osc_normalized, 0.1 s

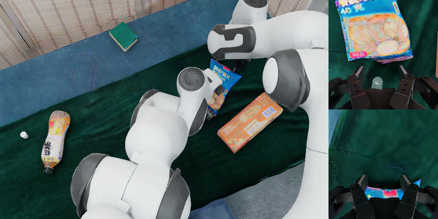R 604 -430 21, -7 13 -99, -86 -50 -1, 60. L 495 -269 19, 5 -17 -98, -94 -34 1, 60. Camera 139 6 1252, 30 -13 -94, -39 -92 0

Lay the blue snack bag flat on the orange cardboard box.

[-0.010, 0.016, -0.004, 0.000, 0.000, 0.000, -0.42, 0.001, 0.001, -0.010, 0.000, 0.000, 0.000, -0.41]
